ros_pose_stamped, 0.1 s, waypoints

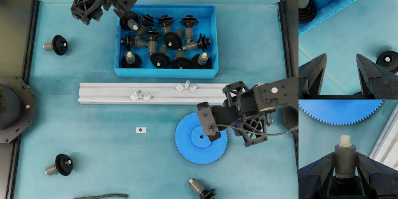R -41 -209 95, -1 -2 -100, 95 31 -1, 24. L 244 153 156, -1 2 -100, -85 53 2, 33. Camera -184 3 801, 27 3 -96, 1 -100 -2
right_pose: {position: {x: -0.0414, y: -0.2092, z: 0.0949}, orientation: {x: 0.589, y: 0.808, z: -0.008, w: 0.002}}
right_gripper: {position: 0.0242}
left_pose: {position: {x: 0.2436, y: 0.1533, z: 0.1557}, orientation: {x: 0.485, y: -0.875, z: -0.010, w: 0.002}}
left_gripper: {position: 0.0335}

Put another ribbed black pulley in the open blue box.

right_pose: {position: {x: 0.0214, y: -0.1801, z: 0.1143}, orientation: {x: 0.738, y: 0.675, z: -0.001, w: -0.004}}
right_gripper: {position: 0.0000}
left_pose: {position: {x: 0.2380, y: 0.2075, z: 0.1589}, orientation: {x: 0.534, y: -0.846, z: -0.004, w: 0.001}}
left_gripper: {position: 0.0345}
